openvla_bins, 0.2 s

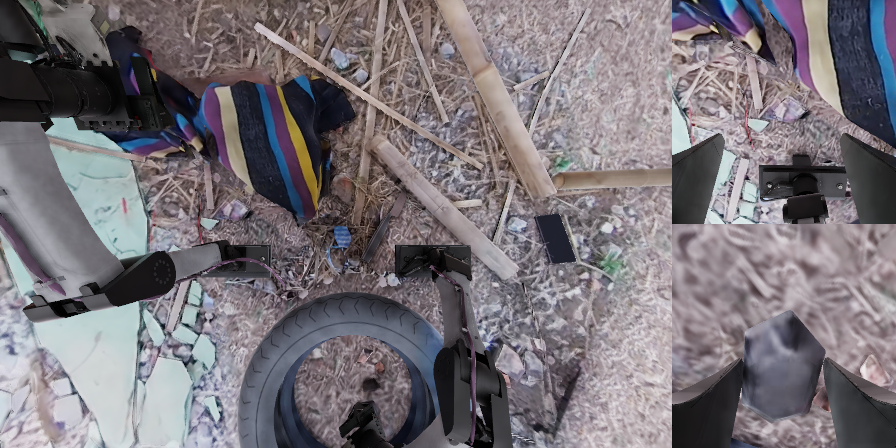R 71 546 705, -43 24 87, -36 -93 7, 60. L -351 -193 457, -2 -43 90, 100 -1 2, 87. Camera 854, 1 -7 -100

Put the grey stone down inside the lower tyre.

132 133 137 128 128 129 127 128 128 128 128 128 128 255
